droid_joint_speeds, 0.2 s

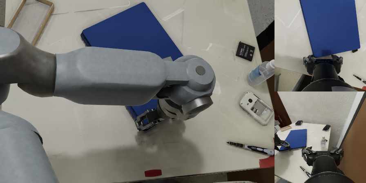R joints -121 72 70 135 21 -32 -38, 301 -329 158, 78 25 -58, 29 -96 -2, 102. L joints 3 -64 70 -109 -158 -16 -79, 274 3 10, -4 1 -100, 29 -96 -2, 95. Camera 99 195 858, 30 -16 -94, -7 -99 15

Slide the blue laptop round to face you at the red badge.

[0.00, 0.00, 0.00, 0.00, 0.00, 0.00, 0.00, 0.00, 0.00, -0.10, -0.03, 0.08, -0.01, -0.10, -0.02, 0.09]
